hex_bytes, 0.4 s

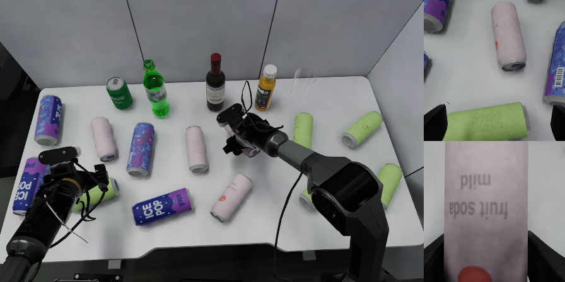R 95 792 416, 4 93 37, 83 -24 50, 57. L -328 698 270, -18 78 60, 97 4 23, 88. Camera 870, 0 89 46, 100 0 0

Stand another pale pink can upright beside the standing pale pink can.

81E90D7A46CA71349094B87483F99A82B74D7CD1C4
